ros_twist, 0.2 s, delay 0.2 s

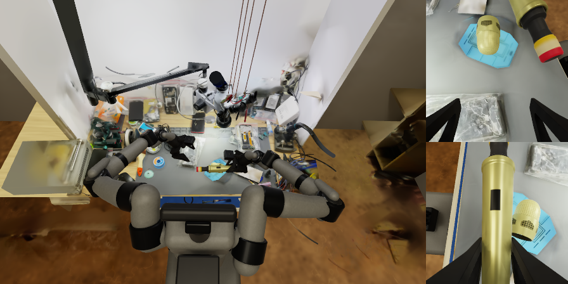R 368 -110 124, -6 66 -75, 100 8 -1, 29. L 438 79 127, -18 -65 -74, -96 27 0, 73. Camera -172 -24 1172, 55 -1 -84, 3 -100 3

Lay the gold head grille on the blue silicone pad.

right_twist: {linear: {x: -0.003, y: 0.259, z: -0.020}, angular: {x: 0.11, y: -0.01, z: 0.29}}
right_gripper: {position: 0.000}
left_twist: {linear: {x: 0.030, y: 0.192, z: 0.070}, angular: {x: 0.00, y: 0.00, z: 0.00}}
left_gripper: {position: 0.074}
